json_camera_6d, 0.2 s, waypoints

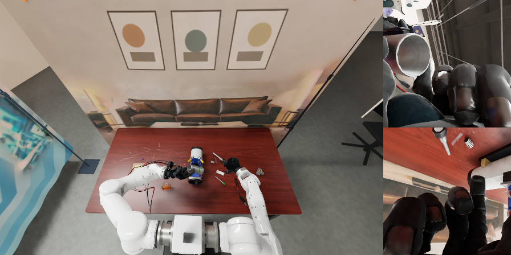R 250 305 1166, -38 59 71, 4 78 -63, 32, tips -55 -133 168, -27 -170 163, -30 -151 102, -14 -149 95, -3 -130 70. L -6 264 1056, 82 -36 44, 51 13 -85, 45, tips -35 128 204, -17 174 194, -1 133 118, 2 131 100, 14 126 83. Camera 1282, -2 -63 -77
{"right": {"position": [0.250, 0.305, 1.166], "rotation": [0.925, 0.207, 0.320, 0.043, 0.777, -0.628], "gripper": 0.032, "thumb": [-0.055, -0.133, 0.168], "index": [-0.027, -0.170, 0.163], "middle": [-0.030, -0.151, 0.102], "ring": [-0.014, -0.149, 0.095], "little": [-0.003, -0.130, 0.070]}, "left": {"position": [-0.006, 0.264, 1.056], "rotation": [-0.247, -0.924, -0.293, 0.513, 0.132, -0.848], "gripper": 0.045, "thumb": [-0.035, 0.128, 0.204], "index": [-0.017, 0.174, 0.194], "middle": [-0.001, 0.133, 0.118], "ring": [0.002, 0.131, 0.100], "little": [0.014, 0.126, 0.083]}}

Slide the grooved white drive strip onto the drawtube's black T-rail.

{"right": {"position": [0.240, 0.317, 1.196], "rotation": [0.923, 0.223, 0.313, 0.028, 0.774, -0.633], "gripper": 0.034, "thumb": [-0.055, -0.133, 0.168], "index": [-0.027, -0.170, 0.162], "middle": [-0.030, -0.151, 0.102], "ring": [-0.014, -0.149, 0.095], "little": [-0.003, -0.130, 0.070]}, "left": {"position": [-0.007, 0.264, 1.055], "rotation": [-0.249, -0.923, -0.292, 0.513, 0.131, -0.849], "gripper": 0.037, "thumb": [-0.035, 0.128, 0.204], "index": [-0.017, 0.174, 0.194], "middle": [-0.001, 0.133, 0.118], "ring": [0.002, 0.131, 0.100], "little": [0.014, 0.126, 0.083]}}
